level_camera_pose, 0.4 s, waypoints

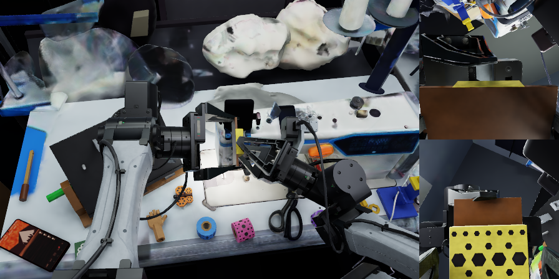R 60 528 362, -88 -25 40, -5 90 44, 82. L 42 523 364, 95 25 16, -3 -46 89, 89. Camera 820, 0 81 58, 100 0 0
R515632340412475540495590544082 L511631341595525516497454589089

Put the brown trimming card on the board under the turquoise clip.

R515632340412474541495589545083 L511631341595525516497454589075
